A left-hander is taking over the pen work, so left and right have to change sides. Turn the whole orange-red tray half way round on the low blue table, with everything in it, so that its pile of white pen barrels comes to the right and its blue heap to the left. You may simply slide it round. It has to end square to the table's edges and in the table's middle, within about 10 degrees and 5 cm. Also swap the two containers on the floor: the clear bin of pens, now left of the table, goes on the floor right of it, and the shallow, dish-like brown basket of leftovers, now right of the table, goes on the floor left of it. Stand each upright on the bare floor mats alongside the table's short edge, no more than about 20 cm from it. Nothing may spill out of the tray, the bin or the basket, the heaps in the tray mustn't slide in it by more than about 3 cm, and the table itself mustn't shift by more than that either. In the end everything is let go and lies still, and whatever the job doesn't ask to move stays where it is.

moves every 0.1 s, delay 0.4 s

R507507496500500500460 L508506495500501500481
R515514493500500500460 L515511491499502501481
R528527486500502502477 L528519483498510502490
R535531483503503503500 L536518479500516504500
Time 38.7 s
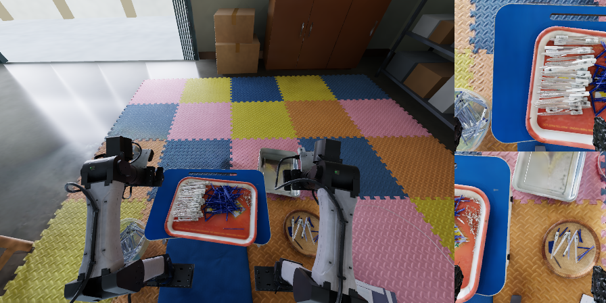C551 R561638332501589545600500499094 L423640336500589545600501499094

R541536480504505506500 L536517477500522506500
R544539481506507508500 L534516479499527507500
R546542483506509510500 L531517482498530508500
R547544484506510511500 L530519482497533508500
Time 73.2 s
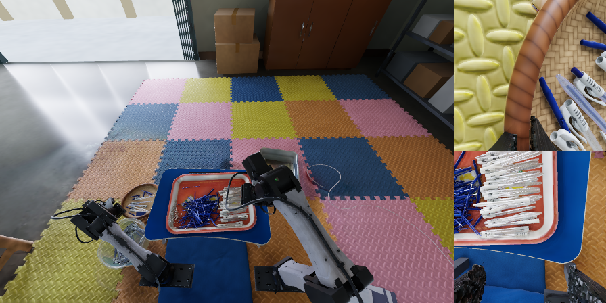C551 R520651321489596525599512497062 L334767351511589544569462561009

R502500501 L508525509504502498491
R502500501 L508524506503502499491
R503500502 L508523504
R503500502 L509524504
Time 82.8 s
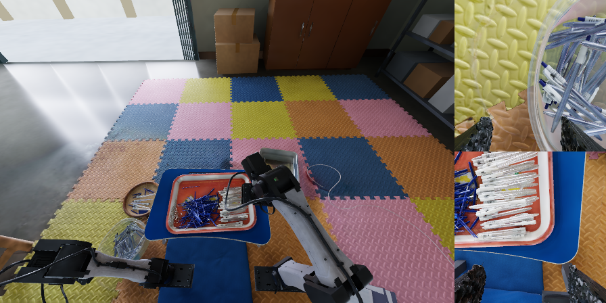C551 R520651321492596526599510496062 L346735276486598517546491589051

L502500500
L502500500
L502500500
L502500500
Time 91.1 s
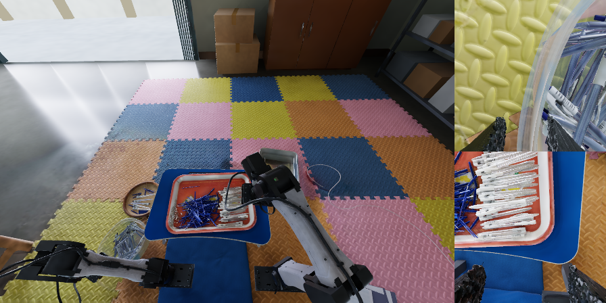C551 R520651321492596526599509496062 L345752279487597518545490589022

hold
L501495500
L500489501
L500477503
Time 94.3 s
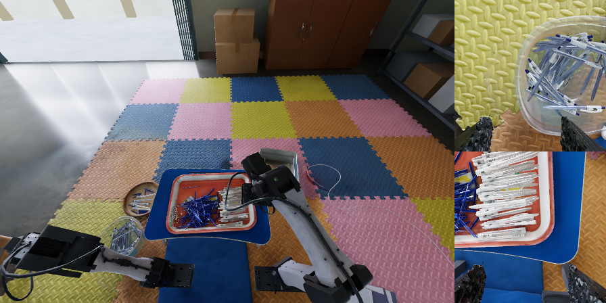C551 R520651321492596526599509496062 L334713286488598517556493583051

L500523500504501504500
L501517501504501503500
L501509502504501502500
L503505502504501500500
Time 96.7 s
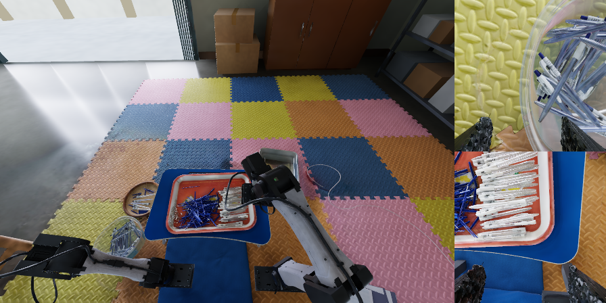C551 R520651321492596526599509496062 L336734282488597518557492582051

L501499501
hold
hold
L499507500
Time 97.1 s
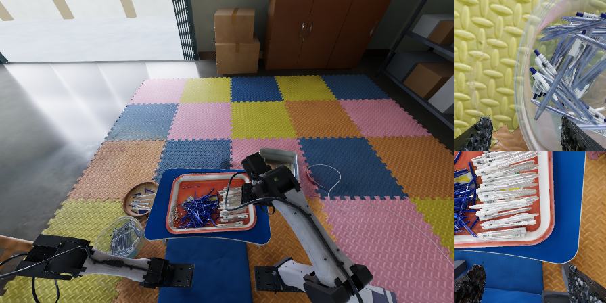C551 R520651321492596526599509496062 L337735282488597520557490582051

L497515499501499500500
L496523499
L495527499500498499500
L493524502
L490520503
L486513504500499504500
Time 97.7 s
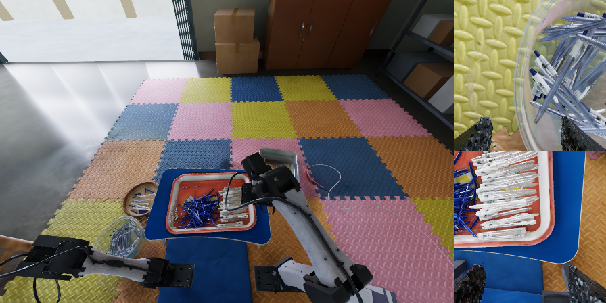C551 R520651321492596526599509496062 L337738282489597521556489582051

L485508504500499504500
L484504504500499504500
L486502504500498504500
L488501503500498503500
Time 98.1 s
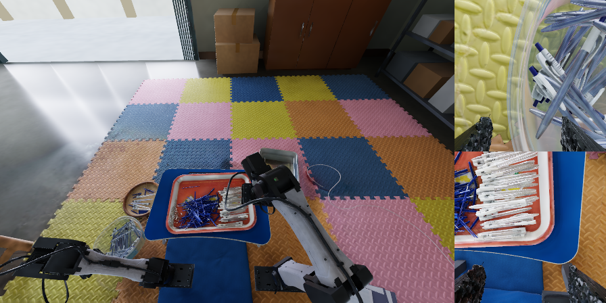C551 R520651321492596526599509496062 L339746282492598520556487582051

L490500503
L492500503
L492500503
L492499503
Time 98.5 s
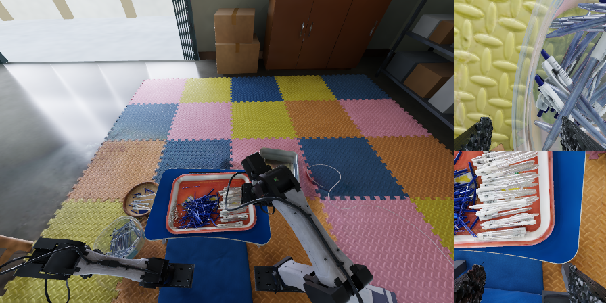C551 R520651321492596526599509496062 L337749282490597521556488582051

L492498503
L491498503
L491498503
L492498503
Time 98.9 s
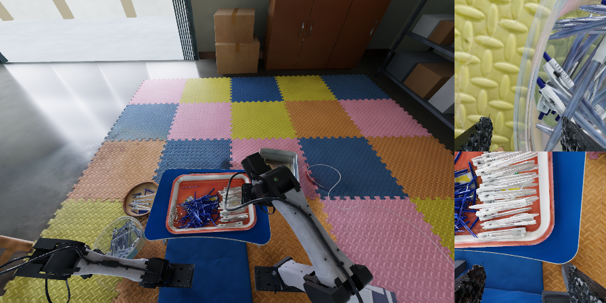C551 R520651321492596526599509496062 L337749282490597521555488582051

L492498503
L492498503
L492498503
L492498503
L492498503
L493498503
L496499502
L499500502
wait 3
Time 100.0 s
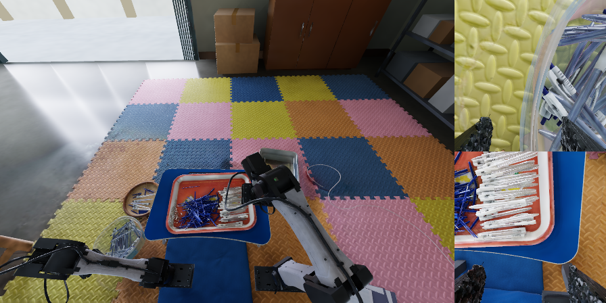C551 R520651321492596526599509496062 L335749283488597521554489583051

L500501500500501500460
L500501500500501500460
L500500500500501500468
L500500500500501500487
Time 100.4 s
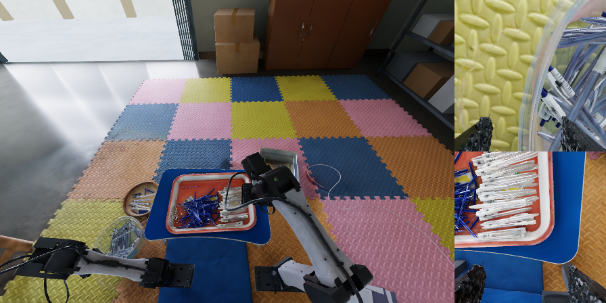C551 R520651321492596526599509496062 L335749283488597521554489583051

hold
hold
hold
hold
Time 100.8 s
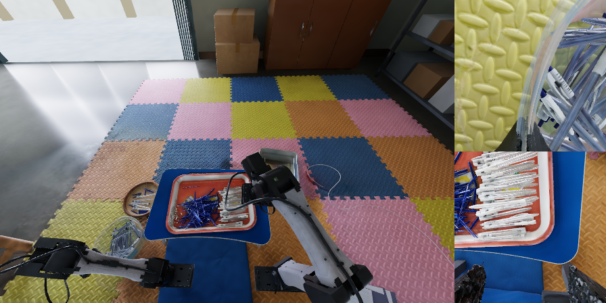C551 R520651321492596526599509496062 L335749283488597521554488584004

L500494499
L500489500
L500476502
L499462504
L499440507
L498418511
L494399515502501503497
L492389518503501504497
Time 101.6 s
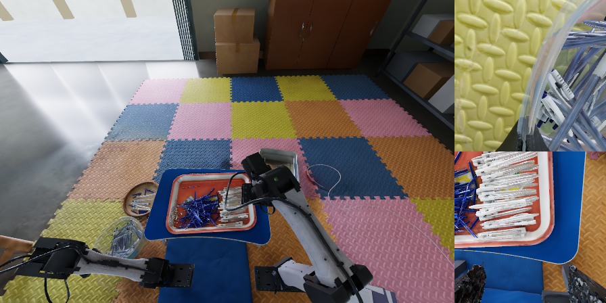C551 R520651321492596526599509496062 L335749283489597521554488583003

L494389520504503502497
L501393520503505499497
L507398522503508496497
L512399523503512495497
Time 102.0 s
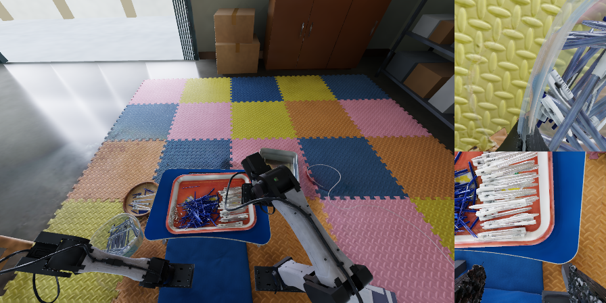C551 R520651321492596526599509496062 L333728286488598518557492582003

L522399527503515495497
L531400530503517496497
L553414535503519494497
L570425538503520493497
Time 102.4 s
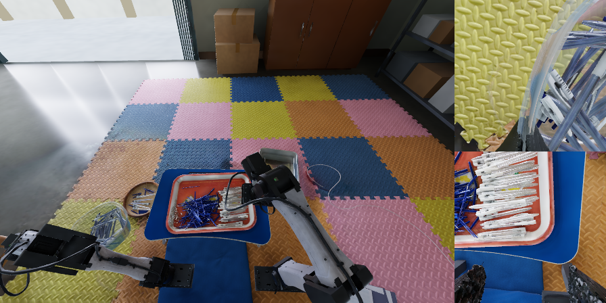C551 R520651321492596526599509496062 L327705291486597518562494579003

L588442539503520493497
L594448538504520495497
L596457537505519497497
L595468535505518497497
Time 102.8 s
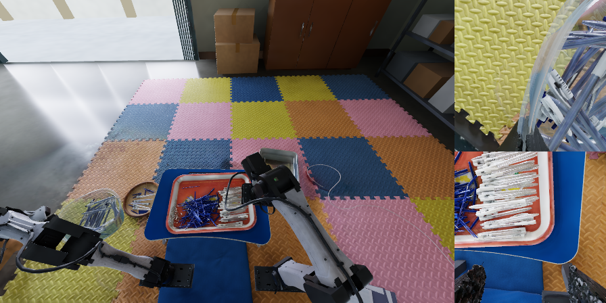C551 R520651321492596526599509496062 L330680303490598519576495565003

L593478534505517497497
L590482533505515497497
L588482530505514498497
L586481528506512499497
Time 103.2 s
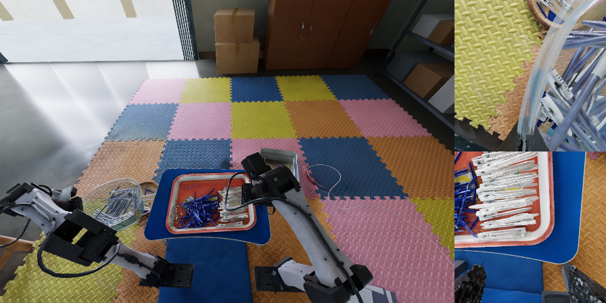C551 R520651321492596526599509496062 L356670316496598519589494546003

L586482522506512499497
L585484518505511499497
L584486511505510499497
L583487506505509499497
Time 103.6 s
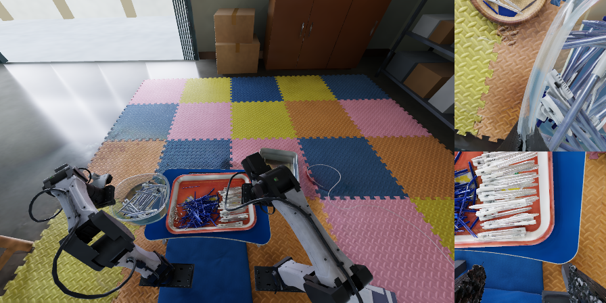C551 R520651321492596526599509496062 L383669328503598518597492524003

L583488498505507498497
L582488494505504498497
L581489488505500498497
L580490485505497498497
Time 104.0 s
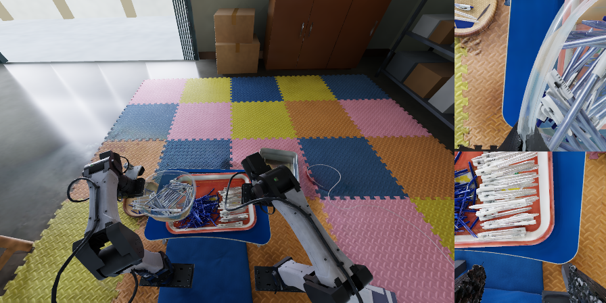C551 R520651321492596526599509496062 L411668334507598517600492504003

L571490485505493497497
L562489486506490496497
R499506501 L547489489506488496497
R499511502 L539489492507488496497
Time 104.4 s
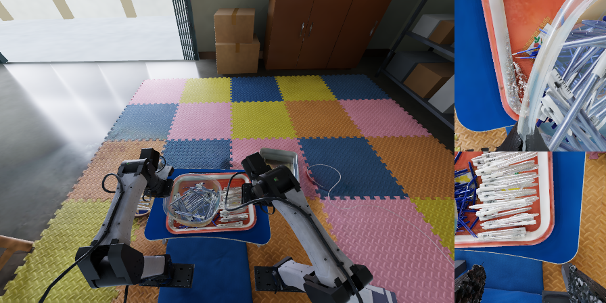C551 R520651321492596526599509496062 L439667331508599515599493489003

R498522504500500502500 L526489496507489496497
R496529508501500503500 L518489500507490496497
R494531511503500505500 L509489503507491496497
R491528514505499507500 L505489505507493496497
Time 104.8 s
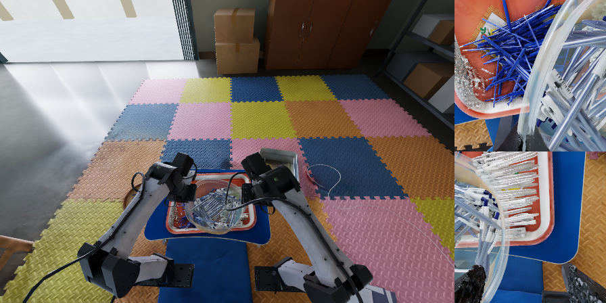C551 R521652321493597525600509496062 L458668326507599514599494489003

R491522515506499507500 L503489506507495495497
R492518515506499508500 L503489506507496495497
R493511513506499507500 L504489506507497495497
R494507511505500506500 L504489506507497495497
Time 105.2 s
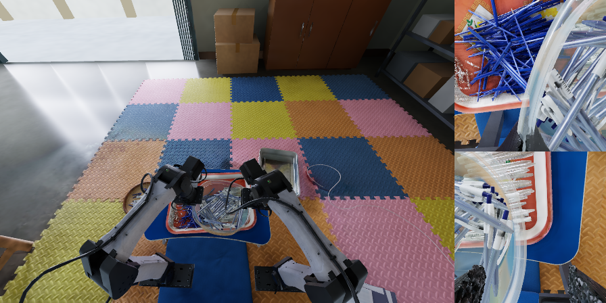C551 R521664321494598520600507495062 L462668324506599515600495494003

R495501509505499506500 L504489506507497495497
R496499507504500505500 L504489506507497495497
R497499505504500504500 L504489506507497495497
R498498504503500504500 L504489506507497495497
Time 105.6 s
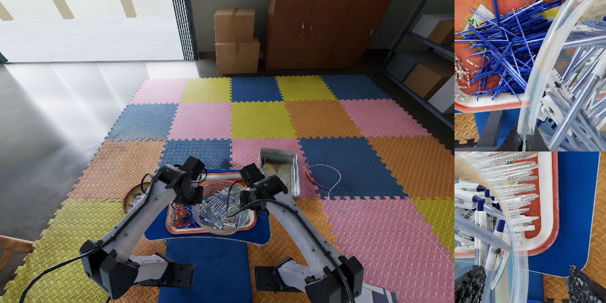C551 R520669323492597521599509495062 L462668325505599515600495495003

R498498503503500504500 L504489506507498495497
R498498502503500504500 L503489505506498496497
R498498503503500504500 L503490503506499496497
R498499502503500503500 L502490502505499496497
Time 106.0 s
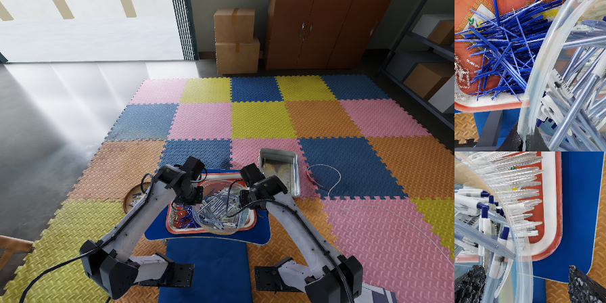C551 R519670324491597523599511496062 L462668325505599515600495496003

R498499503502500503500 L502490502505499497497
R498499503502500503500 L502490502505499497497
R498499503502500503500 L502490502505499497497
R498499503502500503500 L502490502505500497497
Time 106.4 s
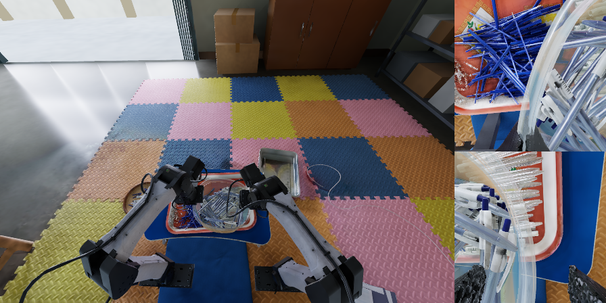C551 R519670324490597524599511496062 L463667326506598516600494497003

R498499502502500503500 L502490502505500497497
R499499502502500503500 L502490502505500497497
R500499501502500502500 L502490502505500497497
R500499501 L502490502505500497497
L502490502505500497497
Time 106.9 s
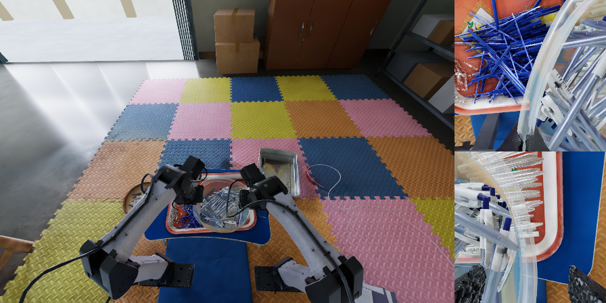C551 R519670324490597524599512496062 L463667326506598516600494497003

L502491501505500497497
L501493501504500497497
L501496501
L502499501
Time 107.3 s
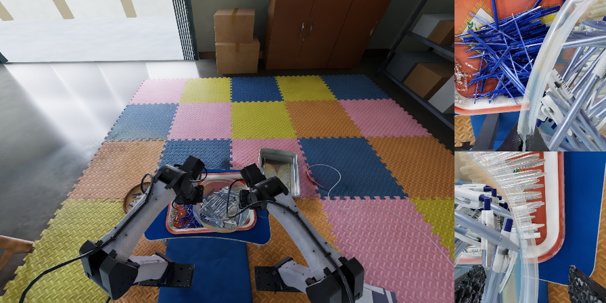C551 R519670324489596525599512496062 L463667326506598517600494497003

L502499502
L502499502
L502499502
L503499502
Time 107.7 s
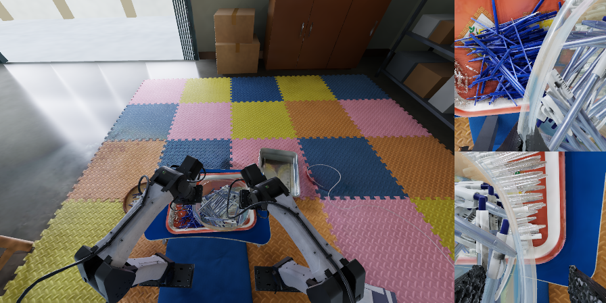C551 R519669325488596526599513496062 L462665326508598520600493497003

R500497501 L503499502
R500494502 L502499501
R500493502 L503499501
R500492502 L503499501
R500492502 L502499501
R500492502 L502499501
R500493501 L502499500
R500493501 L502500500
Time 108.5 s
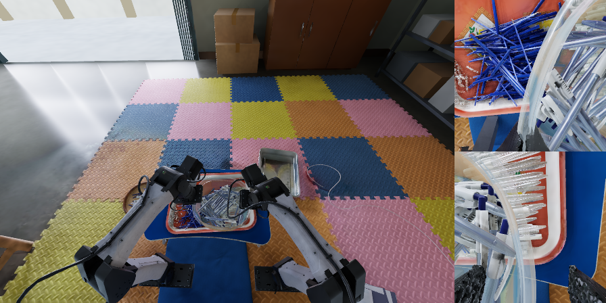C551 R519669325488596526599514496062 L462665326508598520600493497003

R499493501 L502500500
R499493501 L502500500
R500494500
R500495500
R500495500
R500495500
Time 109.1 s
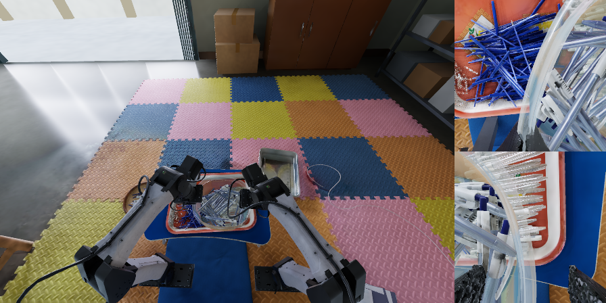C551 R519669325487596527599514496062 L462665326508597521600493497003

R500495500
R500495500
R500496500
hold
hold
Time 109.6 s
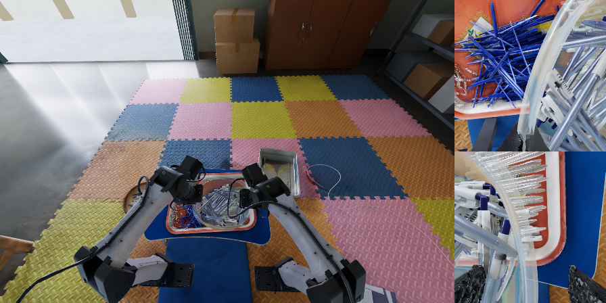C551 R519668325487596527599514496062 L463665326509597521600492497003

hold
hold
hold
hold
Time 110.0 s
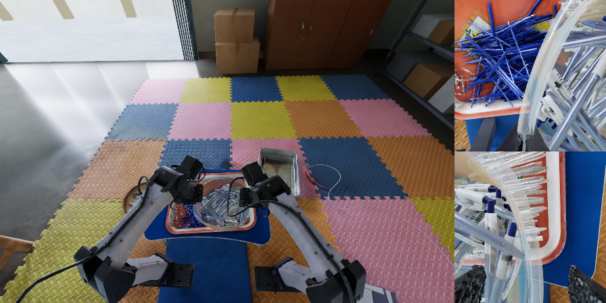C551 R519667326487596527599514496062 L463665326510597521600491497003

R500500500500500500460
R500500500500500500460
R500500500500500500460
R504502499500500498475 L498499500
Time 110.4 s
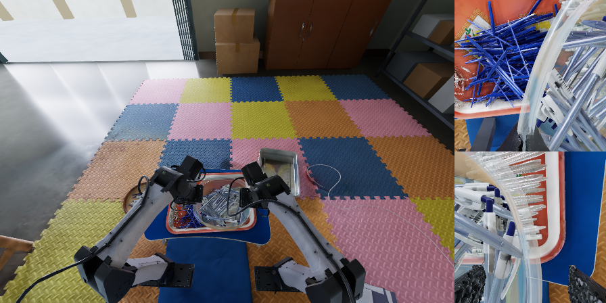C551 R519667325488596526599514496062 L463665326510597521600491497003

R503503499500500497477 L498499500
R503503499500499497477 L498499500
R503503499500499497478 L498499500
R503503499 L498499500
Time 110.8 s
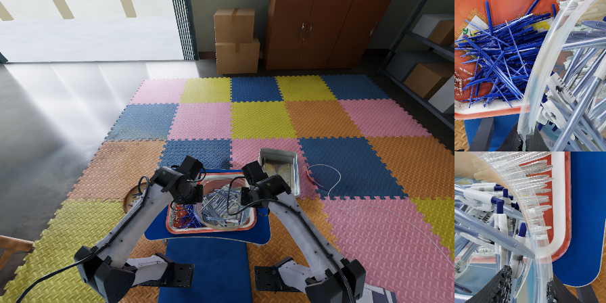C551 R517667326485595526598517496024 L464665326510597521599490497003

R503503499 L498499500
R503503499 L498499500
R503503499 L498499500
R503502499 L498499500
R503502500 L498499500
R504502500 L498499500
R504502500 L498499500
R504502500
R504502500
R504502500
R503502500
R503502500
R503502500
R504502500
R504502500
R504502500
R504502500
R505502500
R505502500
R504502500
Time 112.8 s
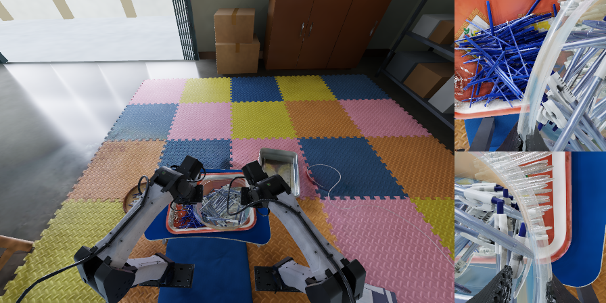C551 R517667326484595526598518496024 L463665326510597521599490497003

R504502499
R504502499
R505502500
R505502500
R504502500500500498525
R504502499500500497525
R504502499500501498521
R497501498499501502500 L503502501
R493501498498502505500 L504502502
R491501498498502506500 L504502502
R491498497498502507500 L504502502
R491495496498502507500 L505502502
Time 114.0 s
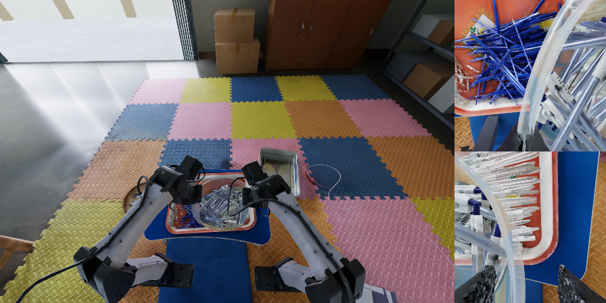C551 R521667326492596527600509498048 L462664325508598521600493497003

R491493496498502507500 L505502502
R490492497499502508500 L504502502
R490491499500502508500 L504502502
R489491500500502508500 L504502502
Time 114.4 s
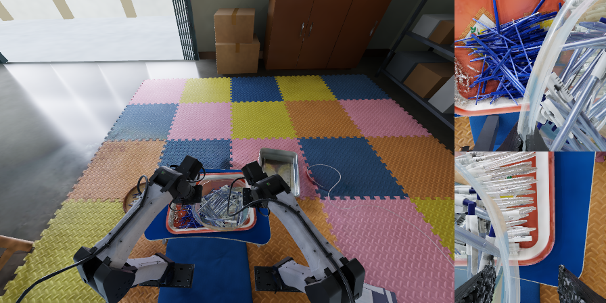C551 R521667326493596526600508498048 L462664325508598521600493497003

R488490500501502508500 L504502502
R488490501501502509500 L504502502
R488491501501502509500 L504502502
R488491502501502509500 L504502502
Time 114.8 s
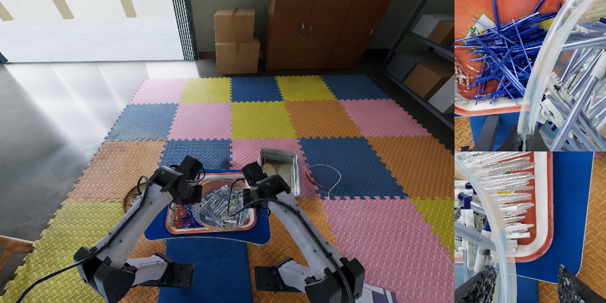C551 R522668325493597524600507498048 L462664325508598521600493497003

R487491501501502509500 L504502502
R487491501501502509500 L504502501
R487491501501502509500 L503502500
R487491501501502509500 L502503500
R487491501501502509500 L502502500
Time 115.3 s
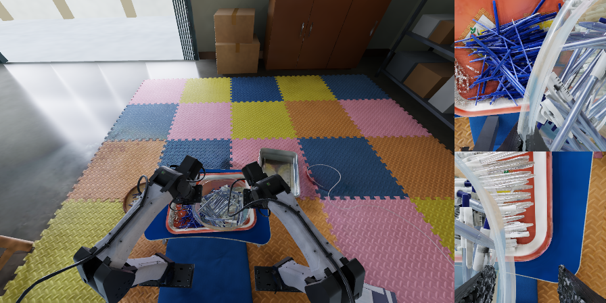C551 R522668325494597524600507498048 L462664326508597521600493497003

R488491501501502509500 L502502500
R488492500500502509500 L501501499
R488492500500502509500
R488492500500502509500
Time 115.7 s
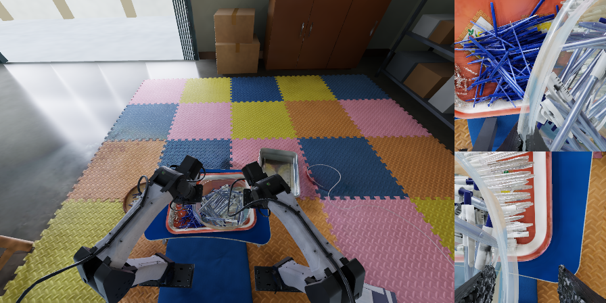C551 R522667325494597525600507498048 L463665326509597521600492497003

R488493500500502508500
R488493499500502508500
R488493499500502508500
R489494500500502508500
R489494500500502508500
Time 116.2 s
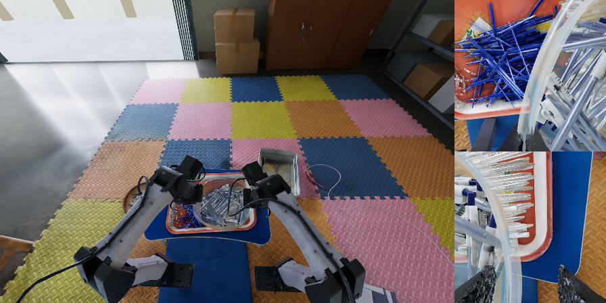C551 R522667325493597525600507498048 L463665326510597521600491497003

R489494500500502508500
R489494499500502508500
R489493500500502508500
R489494500500502508500
R489494500500502508500
R489494499500502508460
R488494499500502508460
R489494499500502508474
R493495500500503507495 L498500499
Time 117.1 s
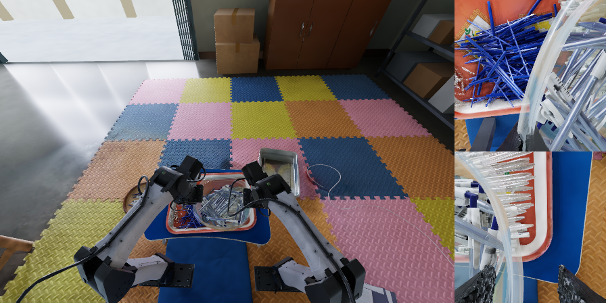C551 R522667325493597525600507498048 L463665326510597521600491497003

R493495500500502506500 L498500499
R493495500500501505500
R493495499500500505500 L498500500
R493495500501500505497 L498500500
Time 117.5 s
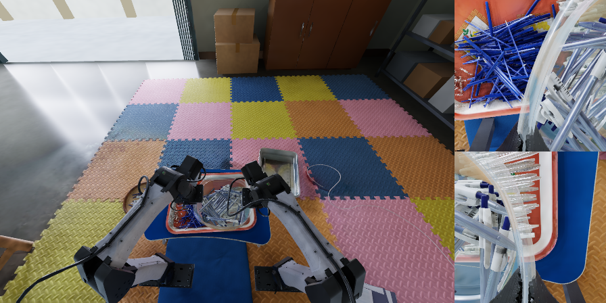C551 R520667325491596525599510497005 L464665326510597521599490496003

R493495500501500505497
R493495500500500505497
R493495499500500505497
R493495499500500505497
R493495500501500505497
R493495500500500505497
R493495499500500505497
R493495499500500505497
R493495500501500505497
R493495500500500505497
R493495499500500505497
R493495499500500505497
R493495500501500505497
R493495500501500505497
R493495499500500505497
R494495499500500505497
R494495499500500505497
R493495500501500505497
R493495500501500505497
R493495499500500505497
R494495499500500504497
R494496499500500504497
R494495500501500505497
R494495500501500505497
R494495500501500504497 L500500500499500501540
R494495499500500504497 L500500499499500501540
R493495499500500505500 L500500500500500500534
R486492504502501510500 L499505497498500501511
R484491506504501511500 L498506496497500501505
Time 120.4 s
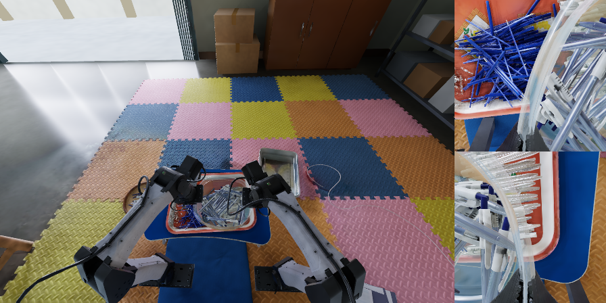C551 R520667325491596525599510497004 L463665326509597521600491497017

R483491506504501511498 L498507496
R483491506504501511498 L498506496
R483491506504502511498 L499506496
R483491506504502512498 L498499495
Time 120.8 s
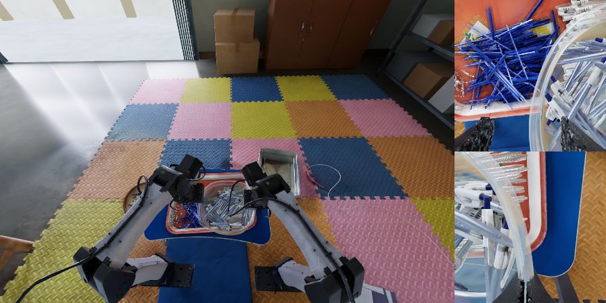C551 R523668323497598522600504497003 L464663327510597523599490497051

R483491506504502512498 L497491493498500501500
R491491508504502512498 L490477491501499501500
R498490509504501512498 L484470488503499502500
R515489512504501512498 L468469488505499502500
R528488513504501512498 L453469489507499503500
R543486512504501512498 L446479491507500503500
